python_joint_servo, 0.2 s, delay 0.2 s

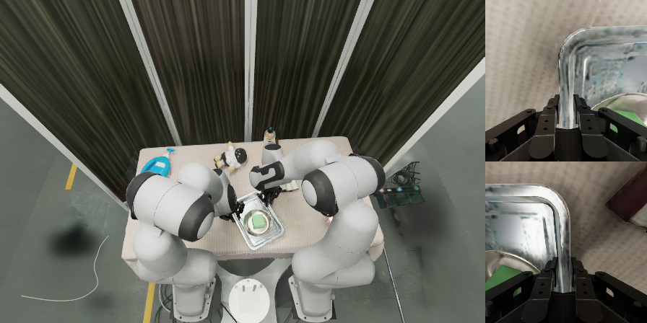R joints -3 15 23 -142 2 136 -53, 346 -85 45, -36 -1 -93, 43 -89 -16, 16. L joints -2 1 -27 -164 -43 154 -59, 267 76 42, -21 -23 -95, 46 -88 12, 17. Camera -158 32 1224, 53 1 -85, 1 -100 -1
right.servo_j([-0.044, 0.258, 0.407, -2.485, 0.040, 2.369, -0.927])
right.gripper.move(0.016)
left.servo_j([-0.040, 0.018, -0.469, -2.855, -0.753, 2.691, -1.036])
left.gripper.move(0.017)

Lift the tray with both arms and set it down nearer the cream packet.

right.servo_j([-0.043, 0.288, 0.389, -2.491, -0.002, 2.421, -0.941])
right.gripper.move(0.000)
left.servo_j([-0.041, 0.096, -0.477, -2.826, -0.822, 2.735, -0.974])
left.gripper.move(0.000)
